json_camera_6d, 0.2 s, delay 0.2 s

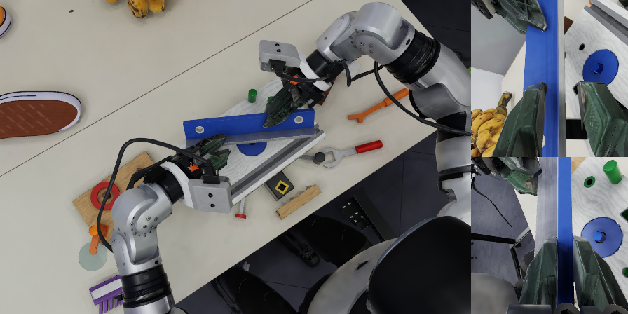R 52 -60 628, -64 62 46, -4 -62 78, 10. L -18 -18 622, 68 -52 52, 11 77 63, 25. Camera 771, 1 -25 -97
{"right": {"position": [0.052, -0.060, 0.628], "rotation": [-0.770, -0.482, -0.418, -0.038, -0.621, 0.783], "gripper": 0.010}, "left": {"position": [-0.018, -0.018, 0.622], "rotation": [0.729, 0.366, -0.578, 0.109, 0.772, 0.626], "gripper": 0.025}}

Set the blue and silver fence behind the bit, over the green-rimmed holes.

{"right": {"position": [0.052, -0.060, 0.628], "rotation": [-0.769, -0.481, -0.420, -0.040, -0.620, 0.784], "gripper": 0.000}, "left": {"position": [-0.008, -0.025, 0.630], "rotation": [0.734, 0.371, -0.569, 0.100, 0.770, 0.631], "gripper": 0.024}}
